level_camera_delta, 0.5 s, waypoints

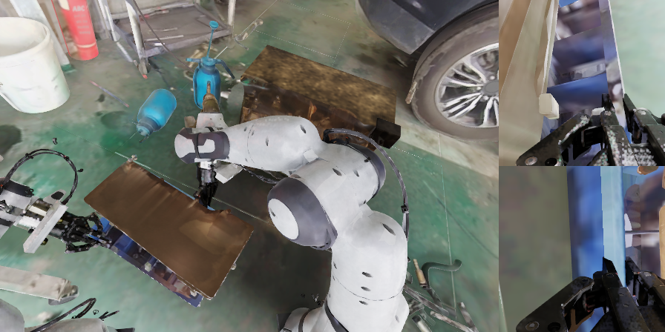R -49 815 398, 1 84 -54, -43 -49 -76, 15. L -345 813 256, 80 58 -17, -44 37 -81, 14. Camera 920, 11 80 59, 99 -14 0

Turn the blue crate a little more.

R505501493500499501486 L497500507499500500486
